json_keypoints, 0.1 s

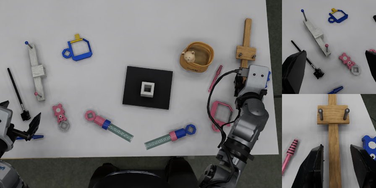R 342 -291 35, 75 -12 -65, -16 -99 0, 35. L 235 283 151, 77 -30 -57, -34 -94 3, 80. Camera 109 0 1028, 18 0 -98, -1 -100 0
{"right": {"points": [252.3, -275.9, 113.4, 346.5, -263.8, 35.1, 337.7, -317.6, 35.2]}, "left": {"points": [142.8, 319.2, 219.1, 217.6, 236.2, 152.7, 251.9, 329.9, 149.4]}}

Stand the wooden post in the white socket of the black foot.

{"right": {"points": [256.9, -276.7, 109.1, 351.0, -264.6, 30.9, 342.5, -317.6, 30.9]}}
